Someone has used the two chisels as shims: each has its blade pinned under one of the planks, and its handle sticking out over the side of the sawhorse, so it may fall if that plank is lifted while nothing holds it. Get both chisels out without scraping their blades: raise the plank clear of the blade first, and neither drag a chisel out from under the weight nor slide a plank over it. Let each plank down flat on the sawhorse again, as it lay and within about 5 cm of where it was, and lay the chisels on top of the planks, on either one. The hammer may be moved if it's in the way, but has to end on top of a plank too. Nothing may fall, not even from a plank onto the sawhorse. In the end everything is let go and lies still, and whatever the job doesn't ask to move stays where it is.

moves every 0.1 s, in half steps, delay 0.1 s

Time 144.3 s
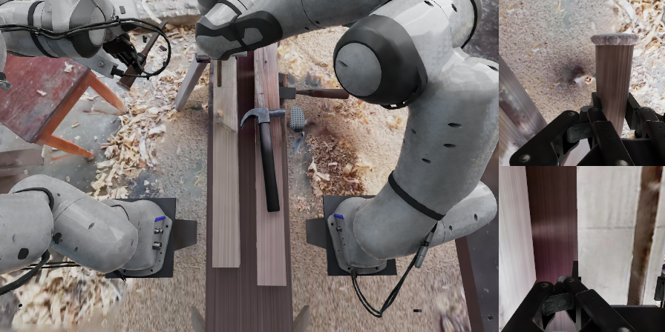C578 R479709385500600502400500499066e554586312 L417688362501600500412501548029e411557264

R486538477496494499490 L497494516
R486538477496494499490 L497494516
R486538477496494499490 L497494516
R486538477496494499490 L497494516
R486538477496494499490 L497494516
R486538477496494499490 L497494516
R486538477496494499490 L498496513
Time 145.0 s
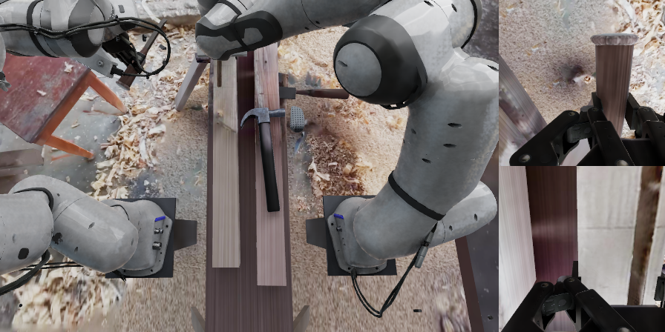C578 R479709385500600502400500499066e554586312 L417687363501600500412500547029e411557263

R486538477496494499490 L499498509
R486538477496494499490 L499502504
R486538477496494499490 L501504502
R486538477496494499490 L500506500
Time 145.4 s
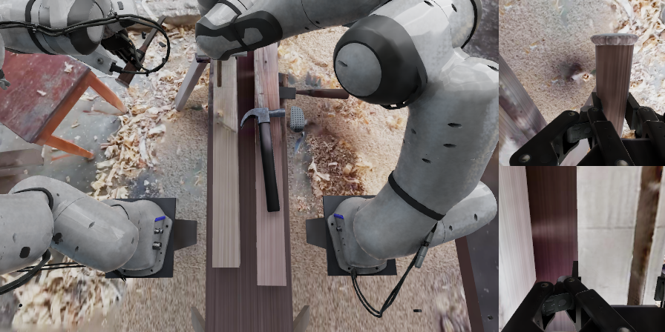C578 R479709385500600502400500499066e554586312 L417686364500600501412500547029e411557263

R486538477496494499490 L500506500
R486538477496494499490 L500506500
R486538477496494499490 L500504500
R486538477496494499490 L500504500
R486538477496494499490 L500504500
R486538477496494499490
R486538477496494499490
R486538477496494499490
R486538477496494499490
R486536477496494499523
R486534477496494499523
R486524477496494499523
